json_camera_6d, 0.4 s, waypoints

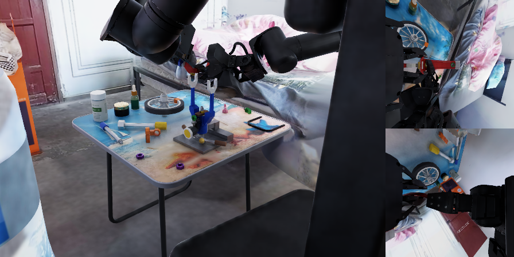R -2 -181 1143, -83 -1 55, 18 -95 26, 17. L -18 -214 1107, 50 37 78, 82 9 -57, 41. Camera 461, 0 -92 -40
{"right": {"position": [-0.002, -0.181, 1.143], "rotation": [-0.522, -0.313, -0.793, 0.178, -0.950, 0.258], "gripper": 0.017}, "left": {"position": [-0.018, -0.214, 1.107], "rotation": [0.281, -0.923, 0.261, 0.819, 0.090, -0.566], "gripper": 0.041}}

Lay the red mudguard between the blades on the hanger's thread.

{"right": {"position": [0.063, -0.190, 1.115], "rotation": [-0.523, -0.313, -0.793, 0.178, -0.950, 0.257], "gripper": 0.018}, "left": {"position": [-0.020, -0.214, 1.107], "rotation": [0.279, -0.923, 0.264, 0.822, 0.088, -0.563], "gripper": 0.000}}
